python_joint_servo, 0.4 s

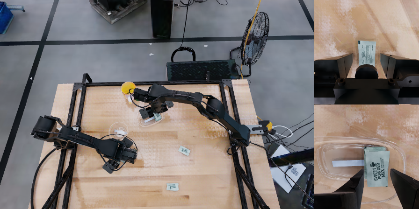R joints -19 138 120 -73 -1 46, 151 -23 49, -1 -1 -100, 41 -91 1, 36. L joints -14 104 59 -46 0 -160, -80 170 12, 0 0 -100, -82 57 0, 51. Camera -211 -28 996, 40 0 -91, -2 -100 -1
right.servo_j([-0.329, 2.404, 2.100, -1.280, -0.014, 0.809])
right.gripper.move(0.036)
left.servo_j([-0.242, 1.812, 1.034, -0.800, 0.001, -2.790])
left.gripper.move(0.051)

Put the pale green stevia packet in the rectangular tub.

right.servo_j([-0.329, 2.404, 2.097, -1.277, -0.013, 0.806])
right.gripper.move(0.048)
left.servo_j([-0.238, 1.817, 1.035, -0.798, 0.003, -2.789])
left.gripper.move(0.037)
